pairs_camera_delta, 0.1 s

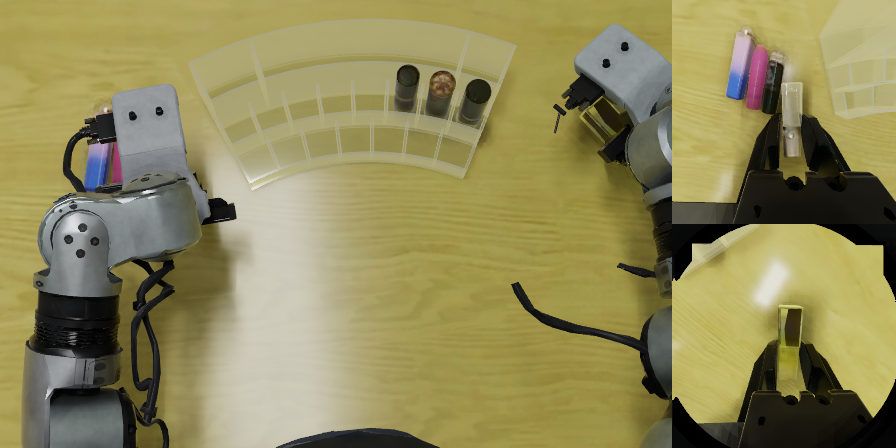R 248 -70 956, -13 6 99, 76 -64 14, 21. L -136 -26 940, -6 -14 99, 98 -18 3, 19. Camera 954, 0 -20 -98

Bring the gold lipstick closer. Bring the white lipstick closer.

R: position x=-3 y=+17 z=-10 rotation rx=+0.4 ry=-0.8 rz=-2.4 grip=-21 | L: position x=-10 y=+12 z=-23 rotation rx=+5.9 ry=+3.4 rz=+10.6 grip=-19
